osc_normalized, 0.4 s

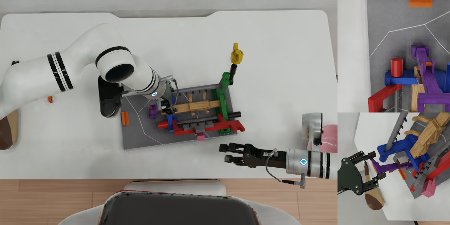R 183 -137 189, 15 89 -43, -37 -36 -86, 58. L 335 5 165, 3 -29 -96, 99 12 0, 51. Camera 145 3 861, 22 1 -98, -2 -100 -2

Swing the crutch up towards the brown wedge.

[0.000, 0.000, 0.000, 0.000, 0.000, 0.000, -1.00, 0.004, -0.023, -0.012, -0.017, -0.004, -0.003, -0.48]
